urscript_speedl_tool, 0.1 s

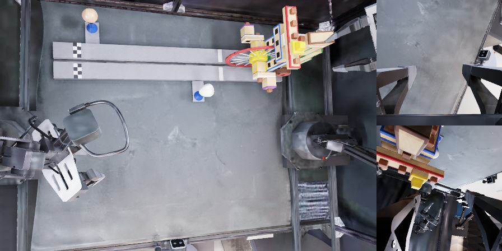R 509 533 217, -61 77 -18, 48 19 -86, 62. L -37 613 -39, 61 79 -9, 45 -44 -78, 62. Camera 870, 27 96 7, 96 -27 0

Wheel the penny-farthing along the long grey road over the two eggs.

speedl(in_tool([0.091, -0.062, -0.046, 0.45, -0.90, 0.66]), a=5) # right
rq_move(6) # right
speedl(in_tool([0.000, 0.000, 0.000, 0.03, -0.01, -0.01]), a=5) # left
rq_move(6) # left
